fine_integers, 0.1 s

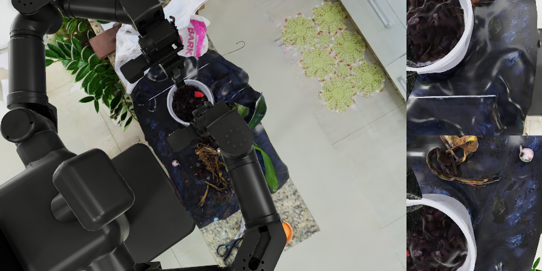R 389 49 110, -1 22 -98, 0 98 22, 7. L 389 189 112, 0 -21 -98, 0 98 -21, 7. Camera 271 -133 1198, 8 13 -99, 83 -55 0
38887,4933,10951,56,-31168,-3401,669,38938,18854,11153,21,-31227,3373,661

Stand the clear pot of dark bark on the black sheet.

39077,4718,11199,-11,-31195,-3292,0,39060,19031,11401,24,-31246,3250,0
